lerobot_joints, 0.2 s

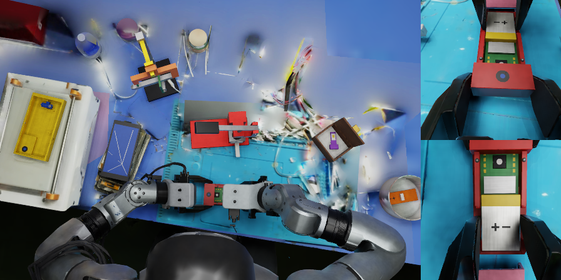R joints -39 -55 58 -40 16 57 33, 150 -68 21, 0 43 -90, 100 -2 -1, 33. L joints -22 52 -55 -1 -19 -12 -36, 150 9 12, 1 -90 -44, -100 0 -2, 50. Camera 159 8 873, 14 0 -99, 4 -100 1
{"right_j1.pos": -39.4, "right_j2.pos": -54.7, "right_j3.pos": 58.4, "right_j4.pos": -39.5, "right_j5.pos": 16.4, "right_j6.pos": 57.0, "right_j7.pos": 33.3, "right_grip.pos": 40, "left_j1.pos": -21.5, "left_j2.pos": 51.8, "left_j3.pos": -54.6, "left_j4.pos": -1.3, "left_j5.pos": -19.2, "left_j6.pos": -12.3, "left_j7.pos": -36.2, "left_grip.pos": 61}

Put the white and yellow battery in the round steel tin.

{"right_j1.pos": -40.7, "right_j2.pos": -56.7, "right_j3.pos": 54.2, "right_j4.pos": -44.9, "right_j5.pos": 19.8, "right_j6.pos": 61.9, "right_j7.pos": 34.8, "right_grip.pos": 21, "left_j1.pos": -21.5, "left_j2.pos": 51.7, "left_j3.pos": -54.6, "left_j4.pos": -1.3, "left_j5.pos": -19.2, "left_j6.pos": -12.2, "left_j7.pos": -36.2, "left_grip.pos": 42}
